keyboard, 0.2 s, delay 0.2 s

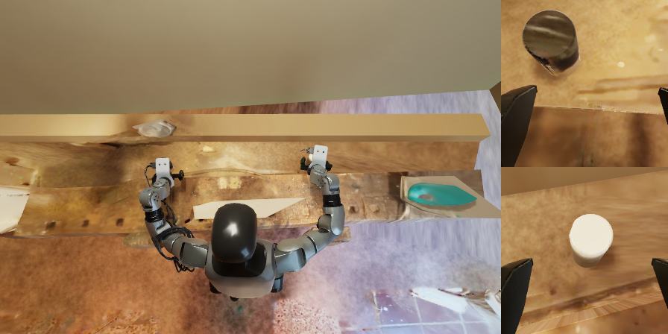R 251 986 415, 14 73 67, 98 0 -21, 80. L -332 995 371, -6 74 67, 100 3 6, 81. Camera 1045, -1 93 37, 100 1 0

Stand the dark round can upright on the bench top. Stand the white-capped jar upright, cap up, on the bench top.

L> a6 w5 q3
